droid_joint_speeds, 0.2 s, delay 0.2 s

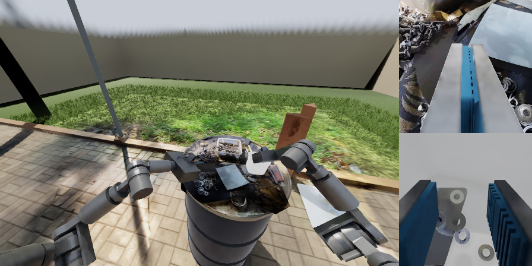R joints 152 -77 51 82 29 -90 -151, 563 -317 64, 62 9 -78, 14 -99 0, 28. L joints -122 -91 146 -103 -14 62 -16, 493 -11 102, 54 -68 -50, -79 -62 0, 0. Torso joints 166. Base. Camera 51 1 555, 85 -1 -53, 0 -100 1

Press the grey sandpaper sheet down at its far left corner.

[0.19, 0.05, 0.14, 0.46, 0.12, -0.50, 0.12, 0.63, 0.00, 0.00, 0.00, 0.00, 0.00, 0.00, 0.00, 1.00, 0.000, 0.000, 0.000, 0.00]
